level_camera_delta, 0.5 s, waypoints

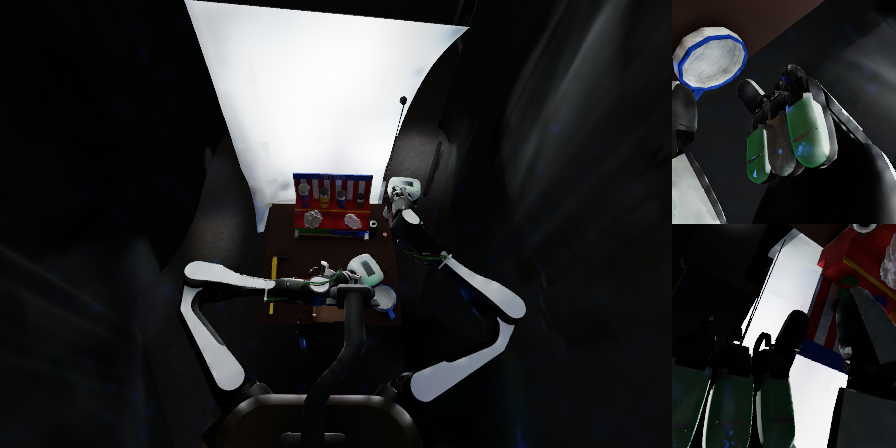R 178 901 629, -59 75 28, -30 12 -95, 27, tips 46 98 68, 47 46 72, 21 76 6, 35 74 -11, 48 72 -25. L 98 1031 415, 34 90 -28, 75 -8 66, 37, tips 31 -101 74, 31 -38 76, 20 -73 13, 36 -71 1, 49 -73 -16. Camera 1123, 1 84 54, 100 -1 0

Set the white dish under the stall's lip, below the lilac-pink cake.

R500500500500500500506t500499500i500501500 L576528448503537512497t500500500i500501500
